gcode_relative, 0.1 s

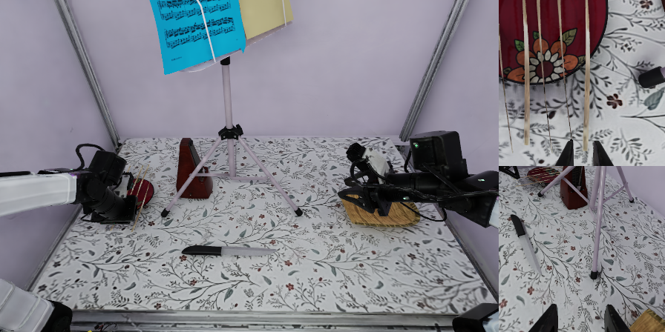R 269 -196 218, 49 70 -51, 85 -51 12, 36. L 307 356 66, 40 1 -92, 3 -100 1, 16. Camera -177 8 663, 76 2 -65, 2 -100 -2

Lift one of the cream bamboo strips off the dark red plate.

T1 G91 G1 X0.1 Y-0.3 Z-0.3 A0.0 B0.0 C0.0 S35.9
T2 G91 G1 X-0.3 Y0.1 Z-0.3 A0.0 B0.0 C0.0 S15.9
